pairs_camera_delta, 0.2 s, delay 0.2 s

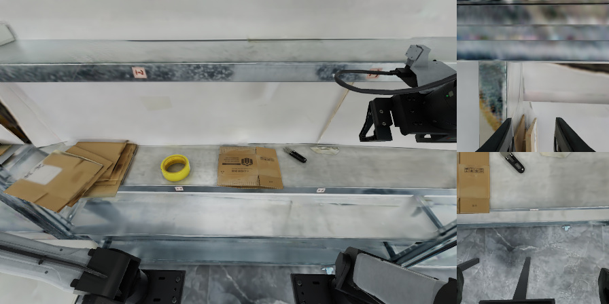R 297 -30 356, 3 30 95, 100 2 -4, 98. L -720 156 574, -38 -61 70, -3 -74 -67, 31. Camera 547, -1 -71 -70

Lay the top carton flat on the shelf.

R: position x=+0 y=+0 z=+0 | L: position x=+21 y=-21 z=+29 rotation rx=-0.2 ry=+3.4 rz=+1.4 grip=-1
